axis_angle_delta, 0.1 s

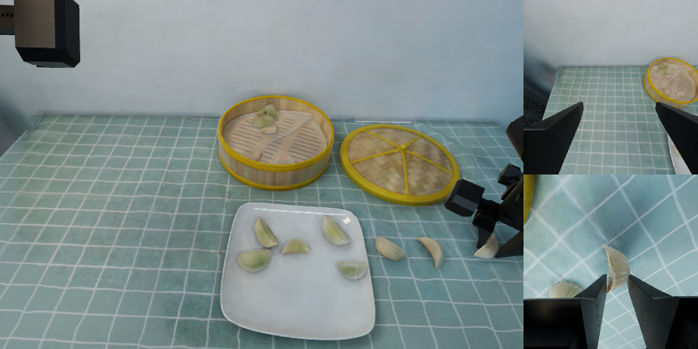R 295 -352 40, 0 1 -100, -62 -78 0, 22. L 353 295 336, 75 0 -66, -1 -100 -1, 86. Camera 8 39 495, 71 -2 -71, -1 -100 2

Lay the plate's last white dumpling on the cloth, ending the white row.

right position: 0.0 0.0 -0.5; gripper: 1.6
left position: 0.0 0.0 0.0
